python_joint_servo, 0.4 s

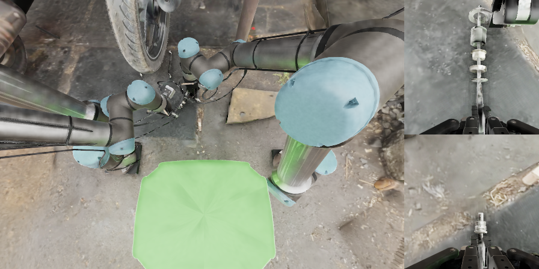R joints 131 -66 104 -128 -90 -15, 353 67 55, 0 0 -100, -83 56 0, 10. L joints 13 -103 156 -154 -80 137, 242 172 53, 21 -15 -97, -55 -84 1, 9. Camera -103 1 769, 31 2 -95, 3 -100 -1
right.servo_j([2.283, -1.150, 1.817, -2.235, -1.571, -0.258])
right.gripper.move(0.010)
left.servo_j([0.231, -1.800, 2.716, -2.681, -1.400, 2.399])
left.gripper.move(0.009)

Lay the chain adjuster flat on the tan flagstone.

right.servo_j([2.401, -1.200, 1.885, -2.253, -1.570, 0.416])
right.gripper.move(0.000)
left.servo_j([0.487, -1.925, 2.809, -2.714, -1.590, 3.193])
left.gripper.move(0.000)
